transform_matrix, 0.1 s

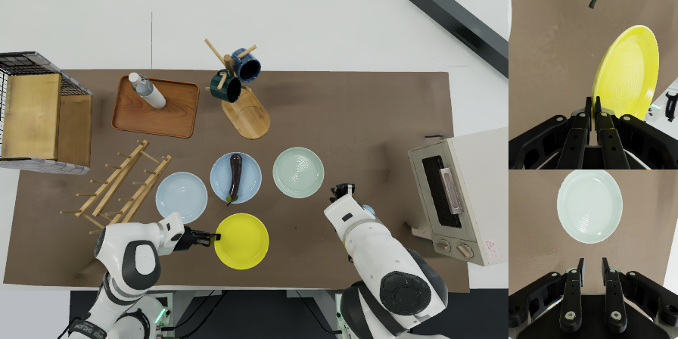R 448 -233 196, 42 -2 -91, 91 -5 42, 27. L 311 123 46, -9 -69 -72, -12 -71 69, 6. Camera 444 -6 866, 12 0 -99, 0 -100 0
right matrix: 0.054 0.908 0.417 0.448 0.999 -0.050 -0.020 -0.233 0.002 0.417 -0.909 0.196; gripper: 0.027
left matrix: 0.988 -0.120 -0.093 0.311 -0.151 -0.712 -0.686 0.123 0.016 0.692 -0.722 0.046; gripper: 0.006

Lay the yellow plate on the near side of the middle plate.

right matrix: 0.054 0.908 0.416 0.448 0.999 -0.050 -0.021 -0.233 0.002 0.416 -0.909 0.196
left matrix: 0.984 -0.125 -0.125 0.312 -0.177 -0.696 -0.696 0.105 0.000 0.707 -0.707 0.045; gripper: 0.000
